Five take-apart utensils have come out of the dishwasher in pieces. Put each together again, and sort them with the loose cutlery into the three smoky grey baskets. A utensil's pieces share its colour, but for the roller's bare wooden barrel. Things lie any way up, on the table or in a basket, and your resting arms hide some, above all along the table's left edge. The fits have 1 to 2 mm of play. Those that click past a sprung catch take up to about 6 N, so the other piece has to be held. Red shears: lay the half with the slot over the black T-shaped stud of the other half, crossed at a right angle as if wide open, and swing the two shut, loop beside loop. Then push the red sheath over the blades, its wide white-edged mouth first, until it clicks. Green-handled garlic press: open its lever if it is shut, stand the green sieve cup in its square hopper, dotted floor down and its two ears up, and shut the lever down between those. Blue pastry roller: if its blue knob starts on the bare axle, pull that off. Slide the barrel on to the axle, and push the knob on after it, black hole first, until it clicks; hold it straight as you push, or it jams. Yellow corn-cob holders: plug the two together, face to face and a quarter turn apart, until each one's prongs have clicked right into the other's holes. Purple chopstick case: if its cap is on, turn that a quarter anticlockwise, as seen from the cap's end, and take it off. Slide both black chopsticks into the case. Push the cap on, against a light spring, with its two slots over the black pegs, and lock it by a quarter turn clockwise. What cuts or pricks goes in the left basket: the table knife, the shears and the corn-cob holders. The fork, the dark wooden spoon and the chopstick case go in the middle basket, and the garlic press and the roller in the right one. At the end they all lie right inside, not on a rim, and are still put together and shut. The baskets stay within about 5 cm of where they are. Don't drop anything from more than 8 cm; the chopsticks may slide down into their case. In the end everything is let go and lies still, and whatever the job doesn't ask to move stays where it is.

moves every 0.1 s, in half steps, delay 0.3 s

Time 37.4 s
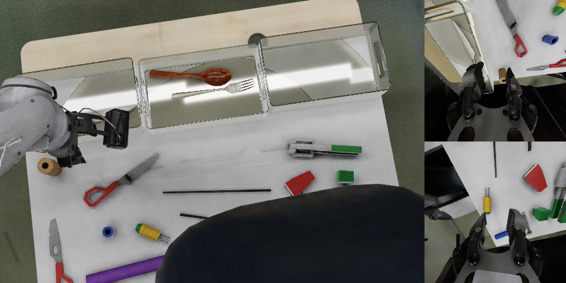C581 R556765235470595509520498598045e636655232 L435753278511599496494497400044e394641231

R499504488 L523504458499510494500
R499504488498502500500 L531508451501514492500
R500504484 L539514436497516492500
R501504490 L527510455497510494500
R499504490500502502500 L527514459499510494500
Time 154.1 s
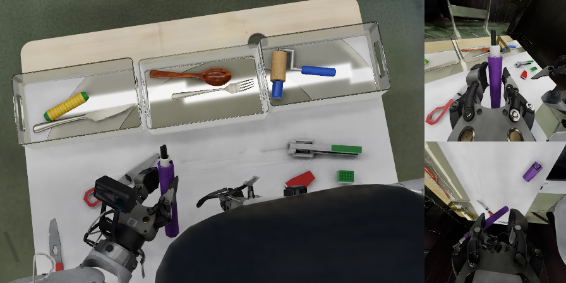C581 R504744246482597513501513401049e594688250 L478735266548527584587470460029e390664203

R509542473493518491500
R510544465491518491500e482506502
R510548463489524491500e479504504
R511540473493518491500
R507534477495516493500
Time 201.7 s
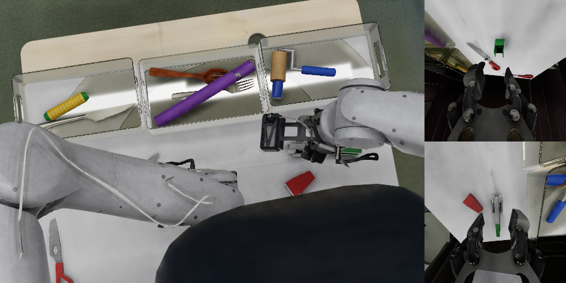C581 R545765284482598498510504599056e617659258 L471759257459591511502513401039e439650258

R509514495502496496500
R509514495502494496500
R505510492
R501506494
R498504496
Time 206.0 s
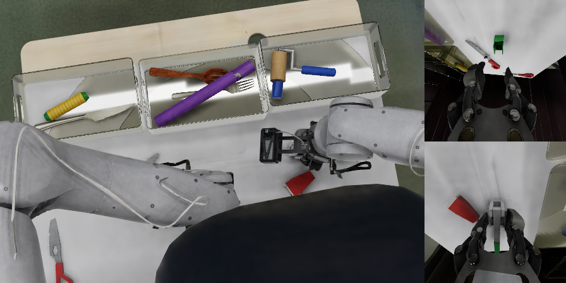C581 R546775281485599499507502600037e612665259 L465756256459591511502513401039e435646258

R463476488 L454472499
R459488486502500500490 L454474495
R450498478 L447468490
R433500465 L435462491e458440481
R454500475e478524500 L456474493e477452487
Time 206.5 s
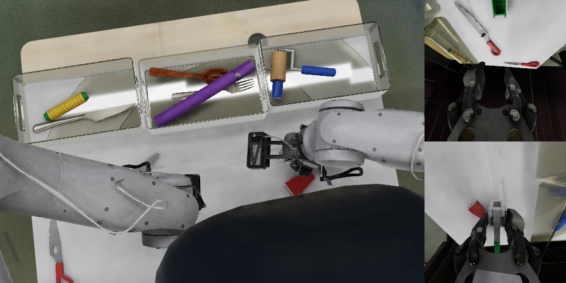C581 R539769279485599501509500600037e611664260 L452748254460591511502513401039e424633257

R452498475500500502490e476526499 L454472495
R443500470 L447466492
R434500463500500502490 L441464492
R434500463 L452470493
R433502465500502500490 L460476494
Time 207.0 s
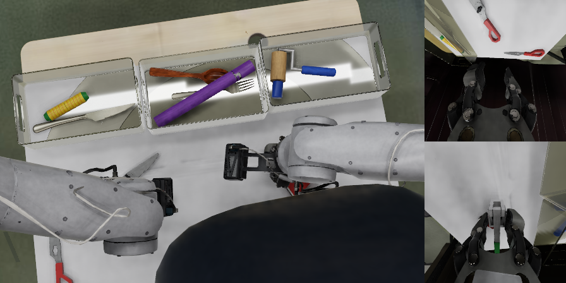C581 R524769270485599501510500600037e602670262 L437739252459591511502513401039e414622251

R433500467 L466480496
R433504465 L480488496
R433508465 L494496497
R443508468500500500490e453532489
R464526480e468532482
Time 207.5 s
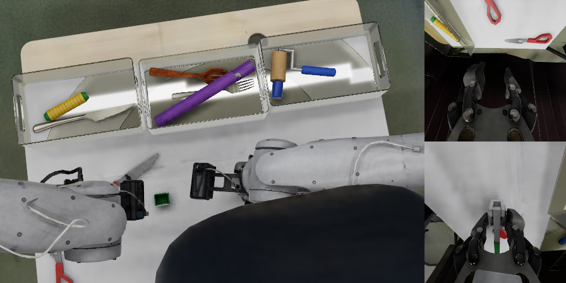C581 R510770262485599501511500599037e592676262 L429735251459591511503513401039e408615246

R481548490
R494546495
R498532498
R498514500500500500516
R498504500502500500516
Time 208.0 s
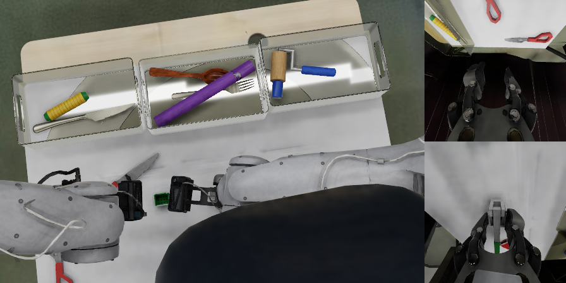C581 R503778258485599501512500599037e584682260 L429735251459591511502513401039e407615245

R500502500502500500514
hold
hold
hold
hold
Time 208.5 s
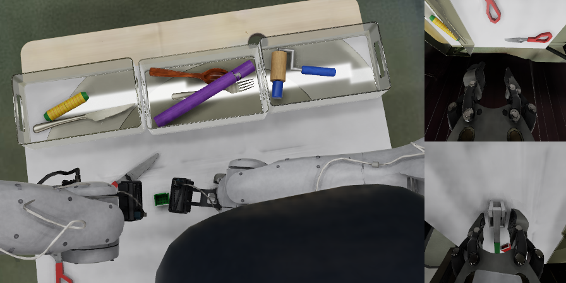C581 R502780258485599502511500599052e583682260 L429735251459591511502513401039e407615245

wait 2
R502470500
R504440500
R503446506
R527458513
R553462512
R561460517
R565470517
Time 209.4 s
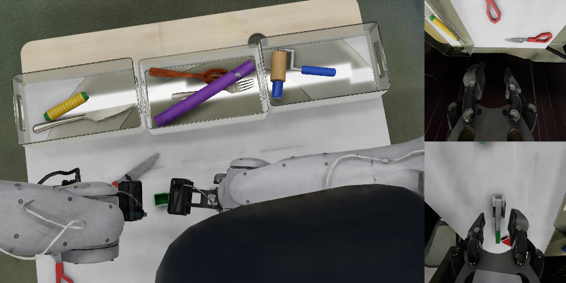C581 R506770257485599502511500599052e589679261 L429735251459591511502513401039e407615245

R571478516
R577484516e573478476
R549490511e546488481
R549492509
R561486509
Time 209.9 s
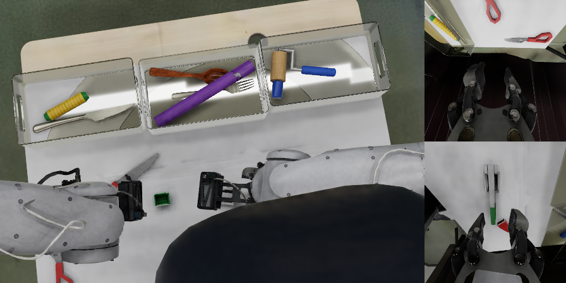C581 R521764260485599502511499599052e604672259 L429735251459591511502513401039e407615245

R577484516
R549490511
R549490511
R561486511
R579484517
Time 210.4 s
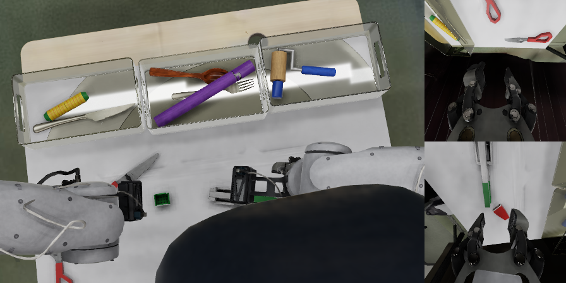C581 R534761262485599502512500599052e615667254 L429735251459591511502513401039e407615245

R549490511
R543490511
R545488509
R551490512
R541492508
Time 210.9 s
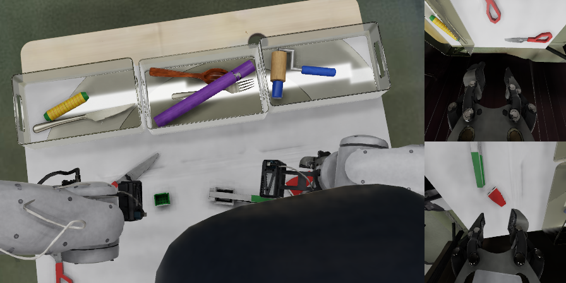C581 R546758263485599502511500599052e625660249 L429735251459591511502513401039e407615245

R529494507
R525494507
R521494506
R520494504
R516496504
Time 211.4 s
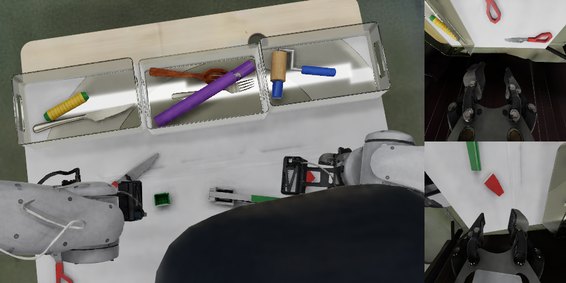C581 R555756265485599502511500599052e630656244 L429735251459591511502513401039e407615245

R516496504
R515496506
R515496506
R510498505
R504498502
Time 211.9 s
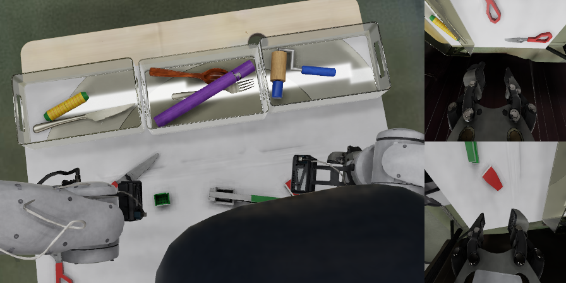C581 R559755266485599502511500599052e632654242 L429735251459591511502513401039e407615245

hold
hold
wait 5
L528512503499502492516
L556524506496504483516
L544520505495502487510
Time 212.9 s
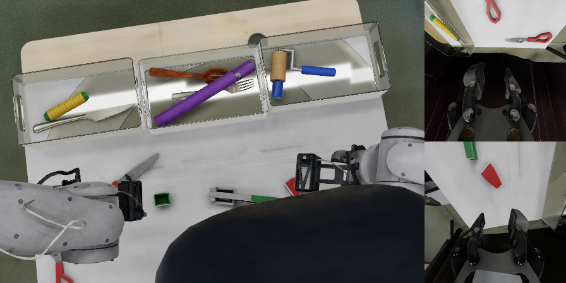C581 R560755266485599502511500599052e633653241 L430735251460591511502513401042e408616246

L544520505497502488500
L560526504496504483500
L568530505494506483500
L568532507494504483500
L568532505496504481500
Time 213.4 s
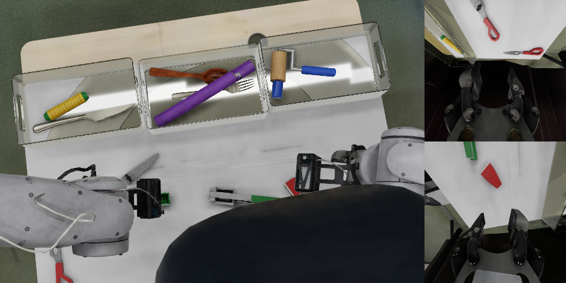C581 R560755266485599502511500599052e633653241 L444741252474596509501509400055e410620248

L568530505496504481500
L568530505494506481500
L568532507496506481500
L568532505496504481500
L568532503496504481500
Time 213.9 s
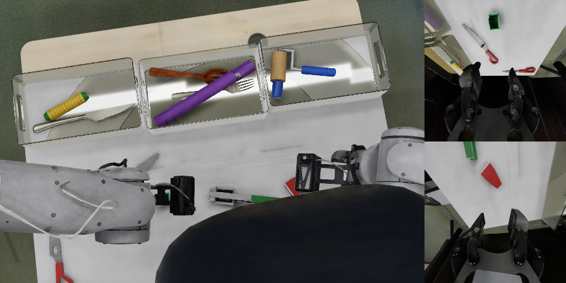C581 R560755266485599502511500599052e633653241 L459748254489599506498505400055e414627251

L568530505496504481500
L568530505496506481500
L568530505496506481500
L568532505496506481500
L568532505496504481500
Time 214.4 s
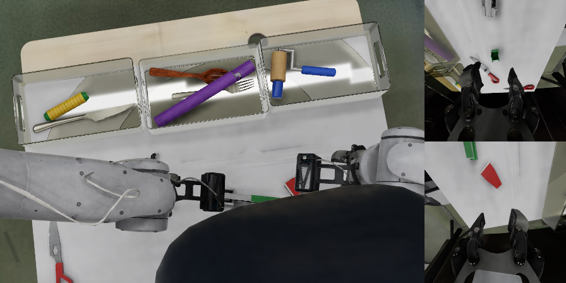C581 R560755266485599502511500599052e633653241 L477756256507600503495503400055e418635254

L540520502497502490500
L534516502499502492500
L542518505499504490500
L544518501497504490500
L536516502497502492500
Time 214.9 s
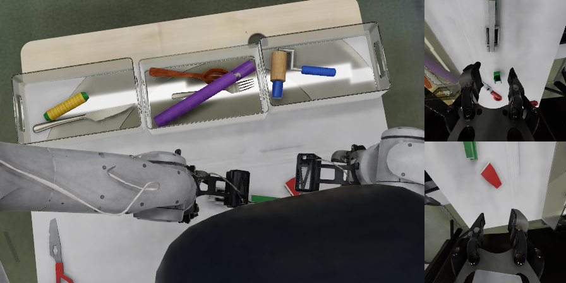C581 R560755266485599502511500599052e633653241 L491762257521598500492501400055e424643255

L526512501499502494500
L520510502499502494500
L518508500499502494500
L516506502
L516506500498500496500
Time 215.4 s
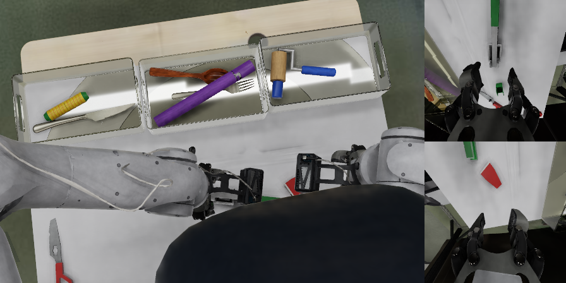C581 R560755266485599502511500599052e633653241 L498765257527596498490500401055e427647256

L518506500
L516508500498502496500
L514506500
L506504501
L504500498
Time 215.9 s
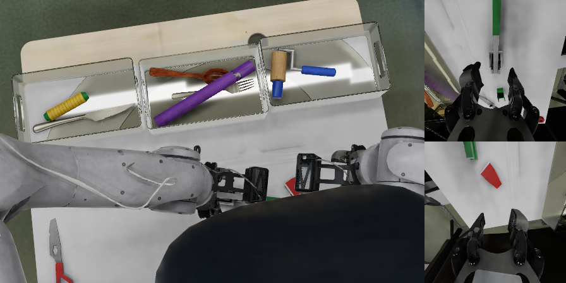C581 R560755266485599502511500599052e633653241 L502767258531595497489500401055e428649256

hold
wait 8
L504520500
L506536499
L504534496
L500528498
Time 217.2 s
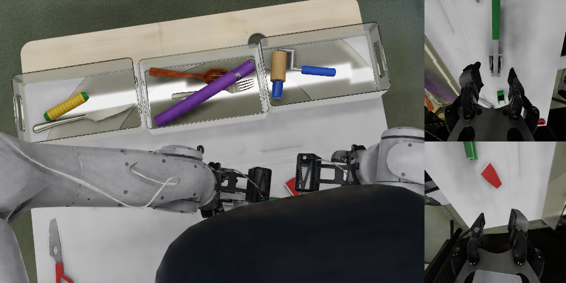C581 R560755266485599502511500599052e633653241 L503768258531595497489500401055e429651255

L500524500
L500522498
L500520498
L500514500
L500514500
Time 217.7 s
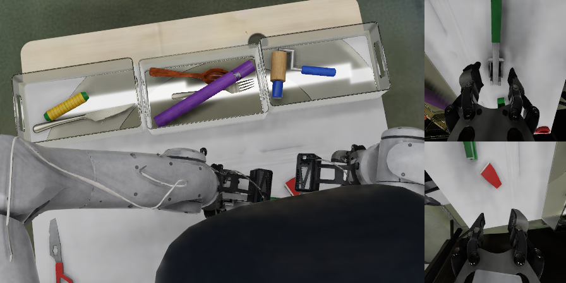C581 R560755266485599502511500599052e633653241 L504775258531595497489500401055e433656255

L500516500
L500516500
L500510500
L500504500502500500460
L498502500502500500460
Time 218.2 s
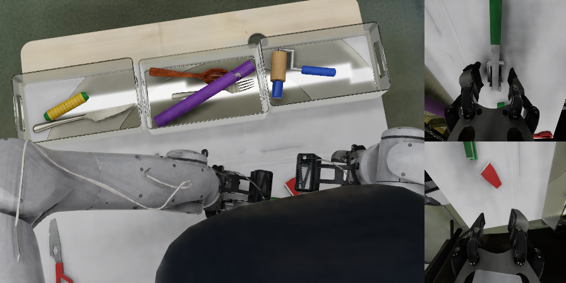C581 R560755266485599502511500599052e633653241 L504779258531595497489500401055e434658254

L498502498500500500460
L498502498500500500464
L498502498500500500464
L498502498500500500464
hold
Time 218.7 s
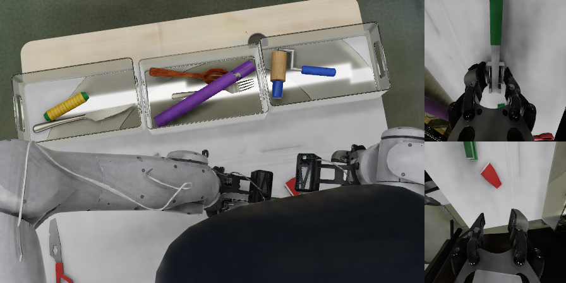C581 R560755266485599502511500599052e633653241 L504779258531595497489501401037e434658254

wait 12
R494490503501500510480 L498472500
R485480506502500520480 L498442500
R491482509502500516487 L501442508500500498490
R487478511504500521500 L512440519500500482490
R477468512507500529500 L516434522497502470490
R487476509506500521500 L509450525500500478490
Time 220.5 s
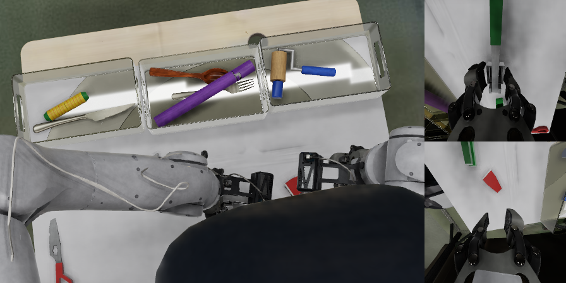C581 R557752267473596503510500599032e636650237 L505770257534594496488500401037e430653254

R487474507504500523500 L511462527501500476490
R475466509505500533500 L520458524498502466490
R478462514506500535500 L514458534498500464490
R481464512506500535500 L516458534498500462490
R479466512506500535500 L517458532498500462490
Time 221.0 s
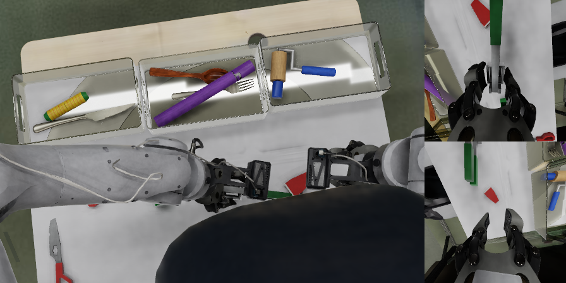C581 R550743269448585507509498600032e639646231 L509759262558581493486501401037e422650253

R479466510506500535500 L517460532498500462490
R479466510506500535500 L517460532498500462490
R479466510504500535500 L517460532498500464490
R477468508504500535500 L517460532498498464490
R477468508506500535500 L519458532498498462490
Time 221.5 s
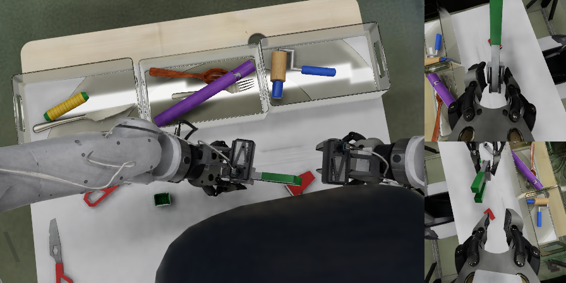C581 R542732273422562511510494599032e640644228 L515748268583555490485504401037e418653249

R475468507506500535500 L519460528498500462490
R473468509506500535500 L519460528498500462490
R473470507505498533500 L519462528498500464490
R475472505505498531500 L519464526500500466490
R479478506503500525500 L516470522499500474490
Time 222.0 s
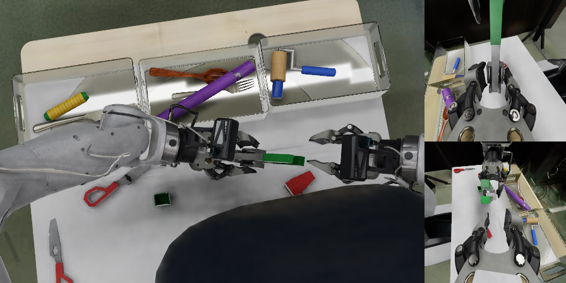C581 R536721275406532514512491599032e639646229 L519737275597522489487506401037e422661248

R484486502502500518500 L512478517498500480490
R492494499501500510500 L507488513499498490490
R496502498 L503496506
L502496504
L500496504
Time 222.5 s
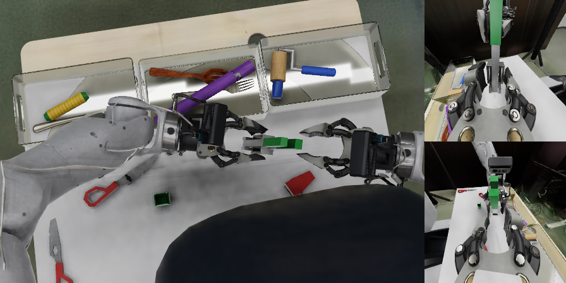C581 R532716277402516515513491599032e638650232 L522732278599505488488507401037e428667247

L500496504
L500494504
L500494504
L499494506
L499496506
L499496506
L499494506
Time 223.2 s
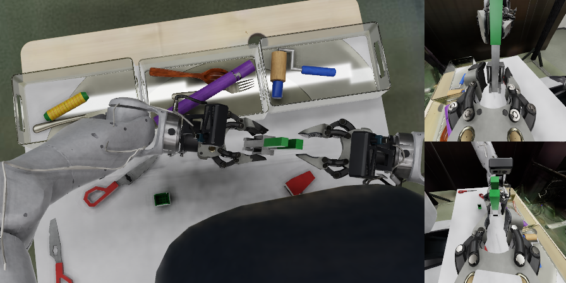C581 R532717277402516515513491599032e637651233 L522732278599505488488507401037e429667247

L501494506
L501494506
R488504501 L501494506
R478508500498500502500 L501494506
R474508497 L501494506
R480508498 L500496504
R488504499
R490504501
R490504503
R486502500
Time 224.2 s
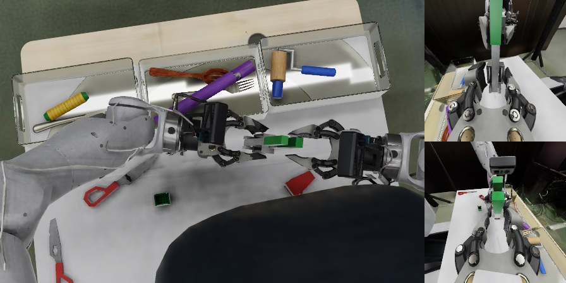C581 R527718277402515514513492599032e636653235 L522731279599504489489507401037e429667247

R486502502
R486502502
R492500501500498500468
R498500502500498500468
R500500500500500500482
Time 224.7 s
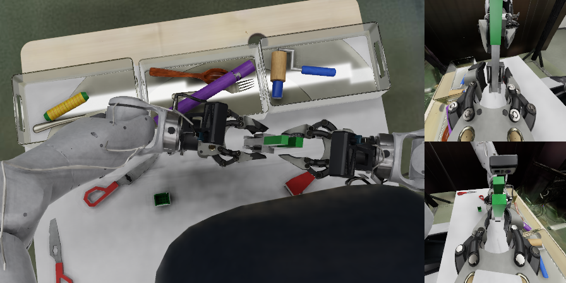C581 R524719277402515514513492599032e635654237 L522731279599504489489507401037e429667247

R498500498500500500484
R500500498500500500484
R500500498500498500484
hold
hold
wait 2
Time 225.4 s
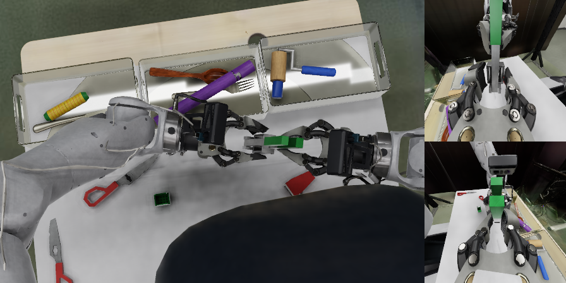C581 R524719277402515514513492599017e634655237 L522731278599504489488507401037e429667247

L500500502502500500514
L500500502502500500512
L500500500500500500510
L500502498
L500504496
L500504496
L501504494
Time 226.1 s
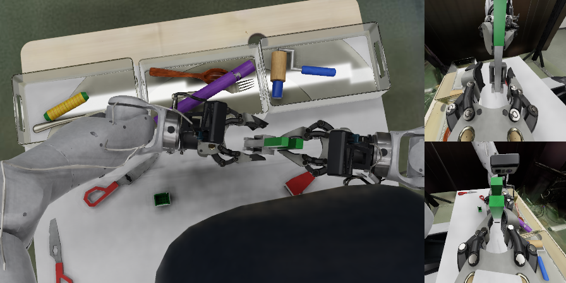C581 R524719277402515513512492599017e634655237 L522731279599504489489508401048e428667247

L501504494
L503504494
L476504497
L450502501
L442496498495502508487
L451486493489504513487
R500496496493496493490 L476474483482504516492
R501492490485492486490 L494470479480502518500
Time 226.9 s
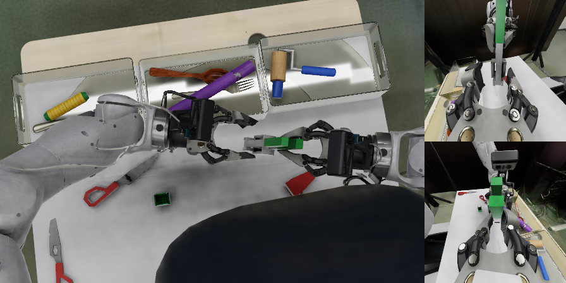C581 R524719277402515513512492599017e635654237 L513729280599505489489505401040e423663247

R503484492482488482490 L505464474480502516500
R503482490480484480490 L503464476482502518500
R503480492482484478490 L503466476480504518500
R503480492482486478490 L503466476480502518500
R503478490480486478490 L503468476482502518500
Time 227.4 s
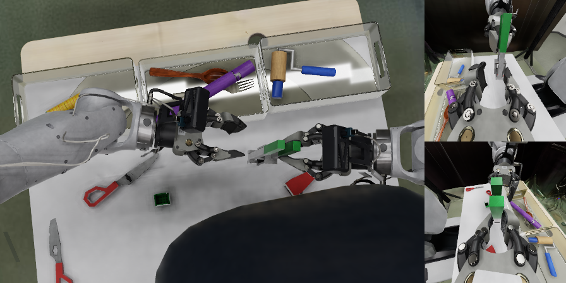C581 R525719272405532499502509600017e636651237 L512720277597519487490485402036e414650247

R503480490480486476490 L501466474482502518500
R503480492482488476490 L501466476482500520500
R499480490482488476490 L501466474480500520500
R499482488484486476490 L501470474482500518500
R499484490486488478490 L500476478486500515500
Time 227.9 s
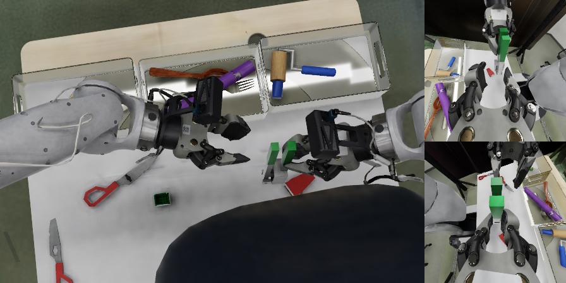C581 R526716268415549481495528596017e635647239 L513712274594531485495468405036e410639248

R499488494492492485490 L500486484491500511500e506460505
R498490496493494487490 L498490486493500509500e508464505
R501492494491494487490 L498492482493502511500
R498492496493494487490 L500492484493502509500
R500494498495496489490 L500494486495502508500
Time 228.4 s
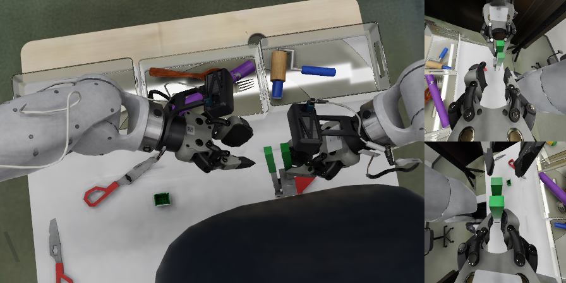C581 R527713265428560466494543590017e633645245 L513705271590539483503456410036e409627248

R500494498495496491490 L500496486493502507500
R500496498493496489490 L500496486493502507500
R498496500495498491490 L500496484495502508500
R498496502 L500500486497502506500
L499504490
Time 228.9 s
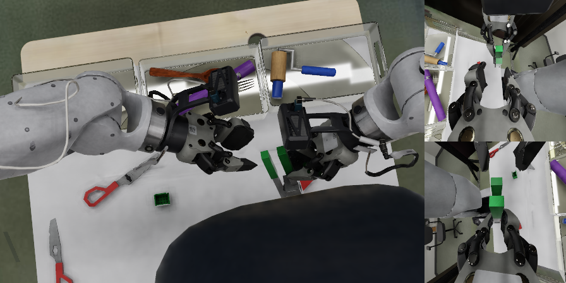C581 R527712263435565460495549587017e631645248 L513702270589543482505452413036e410622249

L497508492
L497508492
L497508492
L497508492
L497506492
L499504492
L501502494
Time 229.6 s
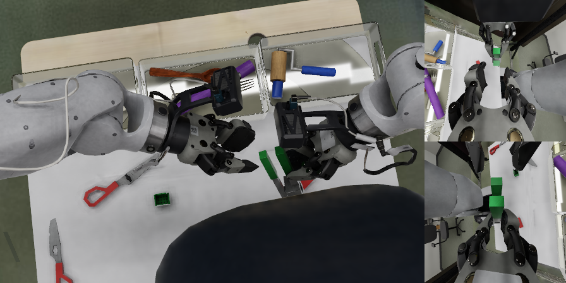C581 R527712263436565459495549587017e630644249 L513701269588544482506451413036e410620249

L500502496
L498502496
L498502496
L498502496
L498502496
L498502496
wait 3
L512508497
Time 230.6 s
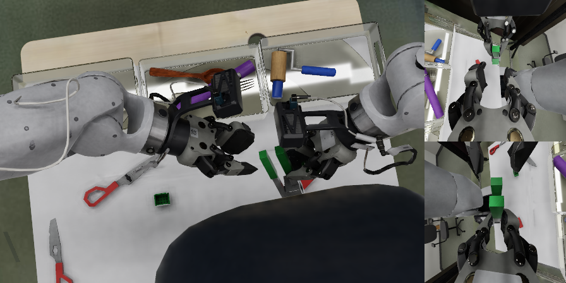C581 R527712263436565459495549587017e630644249 L513702268587545481506451413036e411620249

L521512494
L523512492
L521508496
L512504499
L510504501
L514506502
L516506498
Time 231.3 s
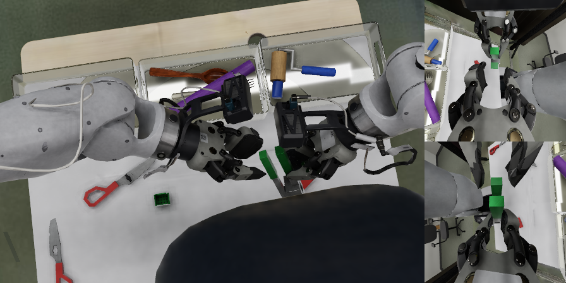C581 R527712263436565459495549587017e630644249 L517704266587545480506451413036e413622251

L516504500
L514504500
L508502501500498498464
L504500502500498498464
L502500502500500500478
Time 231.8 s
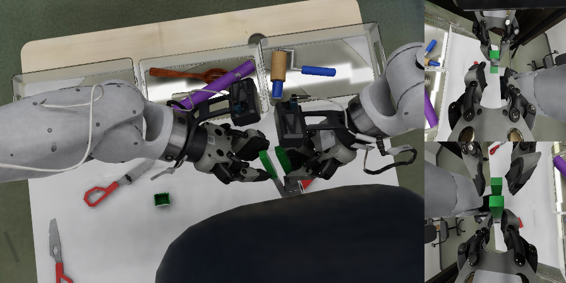C581 R527712263436565459495549587017e630644249 L520706266587545480506451413036e414623252

L502498500500500500486
L502498500500500500486
L502498500500500500486
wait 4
R508500501499504508490 L494502499501496492490
R514500502498508518490 L486504497502492484490
R524502499497516526490 L477510491498488478490
R528502499497520532490 L473512489499484474490
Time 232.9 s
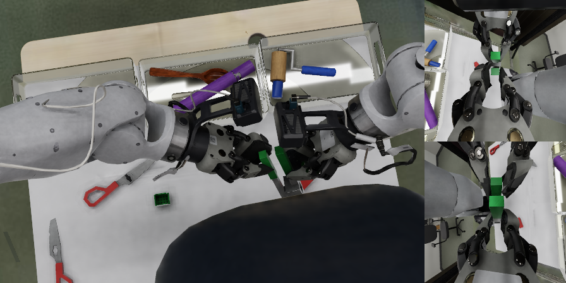C581 R527712264434564460494549587017e631644247 L520706266588544482506452413015e413625251

R532504497494522534490 L471516487499482472490
R533506495494522534490 L471520487499482472490
R531510495494522534490 L471522487499484472490
R531512495494522534490 L471524487499484472490
R531514493495520532490 L473526485499484474490
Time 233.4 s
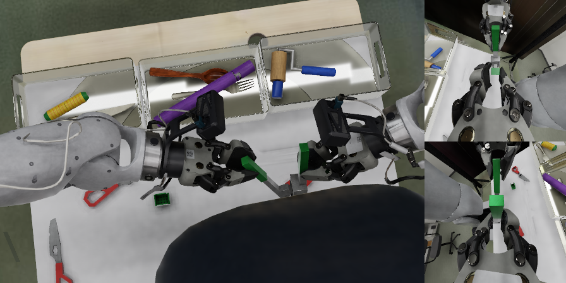C581 R533711264414541471494548588017e637645237 L513708264598521494506452413015e405637244

R529516491495520532490 L475528485499484474490
R527520491495520532490 L476530483499484474490
R525522489493520531490 L476534483499482474490
R526526487492520533490 L480536482501482474490
R522526486495518530490 L484536482501486476490
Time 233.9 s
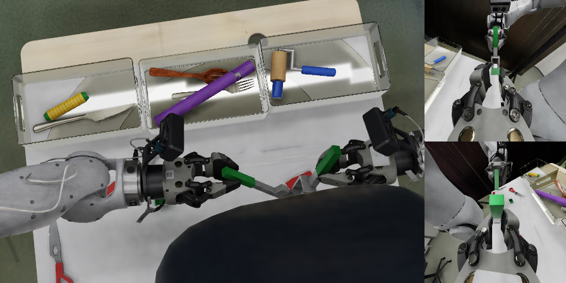C581 R540713263401511488494548588017e638649231 L508712261600495509505451413015e402652237

R511522487494510517490 L489528487500492486490
R509518491497508514490 L491522489499492490490
R509514493498510516490 L491518493501492488490
R509516491496508516490 L491520491499492488490
R509514493497508514490 L493518493499492490490e507536471
